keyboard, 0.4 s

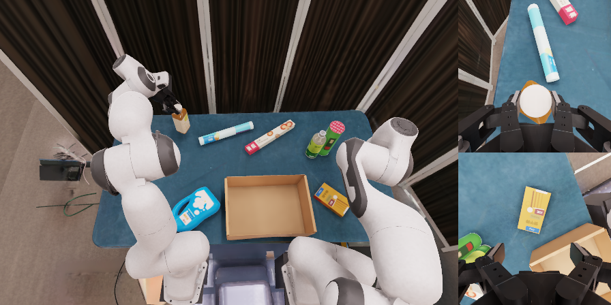R 454 903 382, 0 100 0, -45 0 -89, 85. L -248 962 747, 47 88 5, 11 -1 -99, 38. Camera 1205, -1 88 47, 100 1 0

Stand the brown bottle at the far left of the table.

L> a56 f9 w18 q1 x38
